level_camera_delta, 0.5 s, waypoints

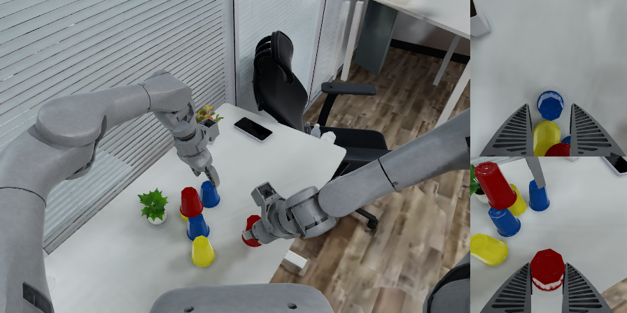R 45 804 508, -26 87 42, 86 0 52, 56. L -103 790 691, 14 97 18, 78 1 -63, 71. Camera 899, -1 71 71, 100 2 0

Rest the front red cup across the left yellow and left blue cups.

R478468504501499500497 L502500499500500499501
